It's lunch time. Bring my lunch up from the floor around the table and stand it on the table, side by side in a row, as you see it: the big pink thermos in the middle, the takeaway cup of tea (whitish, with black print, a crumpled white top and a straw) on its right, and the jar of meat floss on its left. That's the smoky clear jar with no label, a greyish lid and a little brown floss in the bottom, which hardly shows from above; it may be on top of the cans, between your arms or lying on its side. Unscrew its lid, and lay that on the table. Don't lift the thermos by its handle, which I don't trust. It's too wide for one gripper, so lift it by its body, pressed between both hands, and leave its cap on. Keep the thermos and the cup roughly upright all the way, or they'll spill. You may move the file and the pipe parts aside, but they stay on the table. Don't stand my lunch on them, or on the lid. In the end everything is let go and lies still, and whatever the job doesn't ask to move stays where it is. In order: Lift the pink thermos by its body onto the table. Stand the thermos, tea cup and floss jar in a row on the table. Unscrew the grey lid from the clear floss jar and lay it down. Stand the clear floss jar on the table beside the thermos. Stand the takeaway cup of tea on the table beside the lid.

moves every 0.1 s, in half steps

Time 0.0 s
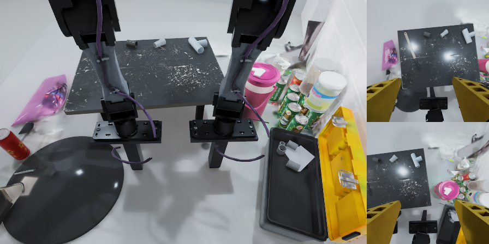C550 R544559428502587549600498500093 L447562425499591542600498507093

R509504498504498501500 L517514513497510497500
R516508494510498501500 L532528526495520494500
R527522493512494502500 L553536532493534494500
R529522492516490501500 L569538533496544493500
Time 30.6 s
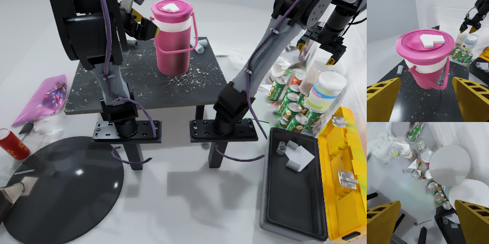C550 R628612432514596525572507431094 L476584431572543555561498421094

R570496502501532477500
R568494504501530477500
R563492504502528478500
R556490508502522478500
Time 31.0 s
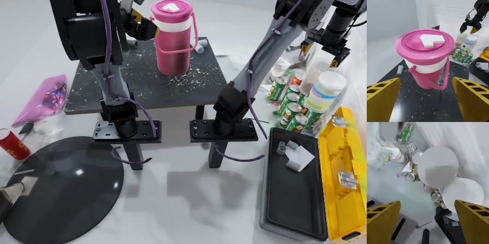C550 R633614430519596519563502423093 L476584431572543555561498421094

R544490507504516480500
R536492506503510484500
R528494504502506488500
R525496501499504489500
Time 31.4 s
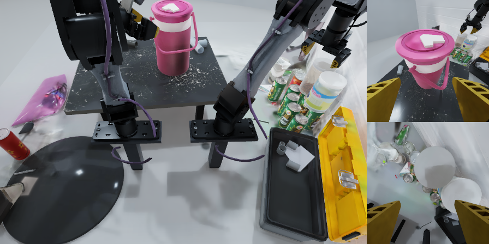C550 R634614429520596517562501421093 L476584431572543555561498421094

R524496503499504489500
R524496503499504489500
R524494503502504488500
R525492506502504488500
R525492506502504488500
R524492505502504488500
R525492506502504488500
R525492506502504488500
R525492506502504488500
R525492506502504488500
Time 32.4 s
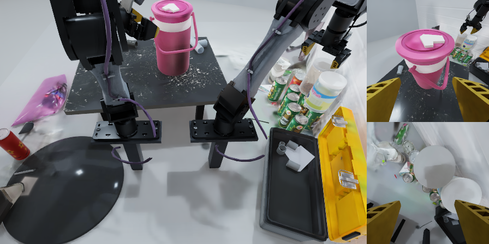C550 R634614429520597516562500421093 L476584431572543555561498421094

R525492506502504488500
R522494504502504488500
R522494504503504490500
R521494506503504490500
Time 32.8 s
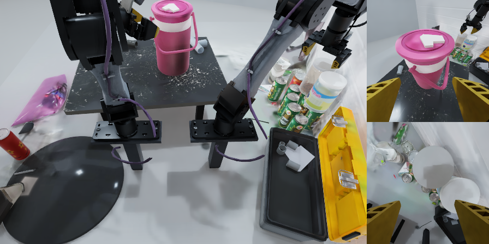C550 R634614429521597516561500421093 L476584431572543555561498421094

R521494506503504490500
R521494506503504490500
R521494506503504490500
R521494506503504490500
R519494508503504490500
R517494507503502490500
R513496506504502493500
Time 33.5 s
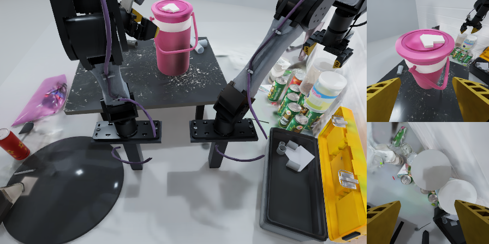C550 R635614429523596515561498421093 L476584431572543555561498421094

R509496505
R507498504
R503498503
R503498503
